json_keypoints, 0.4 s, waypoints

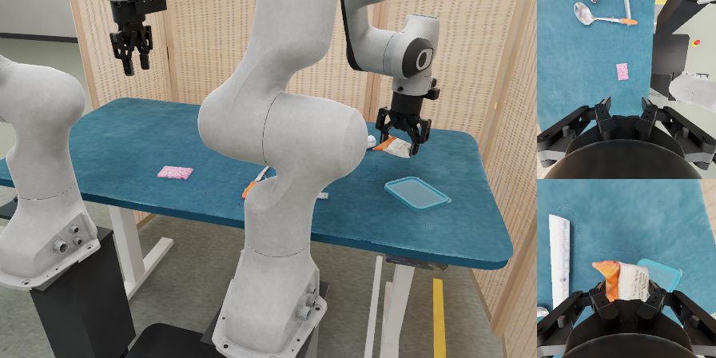R 528 -411 96, -3 2 -100, -43 -90 -1, 77. L 334 237 303, -3 -2 -100, -100 -4 3, 61. Camera -536 -428 576, 82 30 -50, 34 -94 0
{"right": {"points": [531.7, -413.3, 215.9, 549.4, -366.9, 96.3, 507.5, -454.4, 95.5]}, "left": {"points": [336.6, 239.0, 423.3, 292.9, 235.0, 304.4, 374.2, 238.1, 302.3]}}

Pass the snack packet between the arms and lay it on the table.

{"right": {"points": [509.0, -336.7, 250.7, 536.7, -272.9, 141.5, 470.8, -342.6, 127.2]}, "left": {"points": [384.8, 197.0, 405.1, 334.0, 150.2, 300.0, 398.1, 184.0, 280.8]}}
